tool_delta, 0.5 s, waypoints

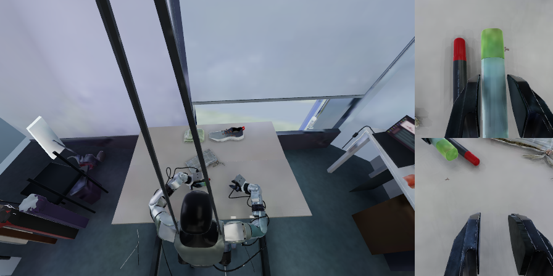R 131 985 429, -72 54 44, 52 1 85, 26. L -67 1001 436, 65 76 8, 13 0 -99, 22. Camera 1052, -2 77 64, 100 2 0

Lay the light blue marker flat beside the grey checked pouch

R500500500500500500501 L445469441542502450483
